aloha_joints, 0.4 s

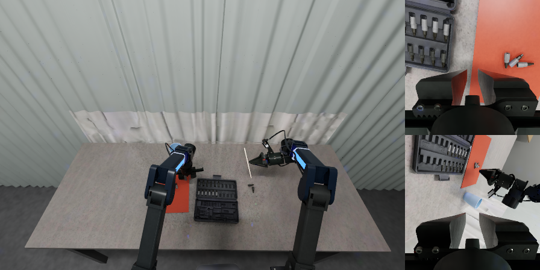R joints -12 131 103 -62 -62 -24, 458 -196 231, 17 87 -47, -30 50 81, 21. L joints -14 141 110 -55 1 -21, 454 127 89, 1 -3 -100, -10 99 -3, 16. Camera -56 67 1016, 67 -2 -74, -3 -100 0
[-0.253, 2.455, 1.919, -0.966, 0.014, -0.373, 0.19, -0.203, 2.278, 1.792, -1.078, -1.082, -0.427, 0.25]

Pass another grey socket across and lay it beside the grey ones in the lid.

[-0.115, 2.443, 1.792, -0.875, -0.002, -0.291, 0.19, -0.203, 2.278, 1.792, -1.078, -1.082, -0.427, 0.26]
